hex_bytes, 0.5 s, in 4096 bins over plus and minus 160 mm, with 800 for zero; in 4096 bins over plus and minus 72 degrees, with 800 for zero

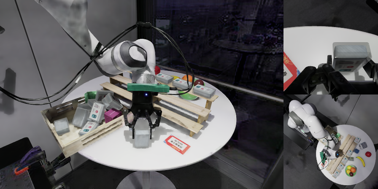R -5 403 419, -3 79 -61, -100 -7 -4, 52. Camera 453, -1 49 87, 100 1 0

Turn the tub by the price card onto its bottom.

80B7EE86A7AA4A968CD9E
